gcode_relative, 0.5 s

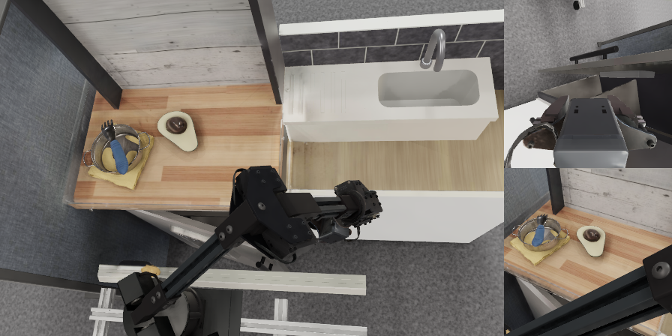R 168 -207 -88, -12 60 -79, 19 80 57, 46. Camera 5 -252 700, 34 20 -92, 8 -98 -18

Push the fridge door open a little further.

M2
